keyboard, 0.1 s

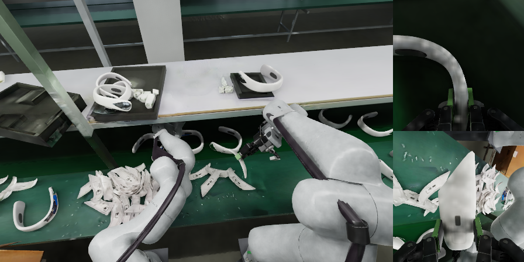R 196 780 483, -66 71 -24, -59 -70 -41, 46. L -331 1063 850, -64 75 18, 32 4 95, 20. Camera 1073, -2 76 64, 100 3 0

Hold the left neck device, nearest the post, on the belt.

R> x40 L> d2 r6 s1 e1 x20
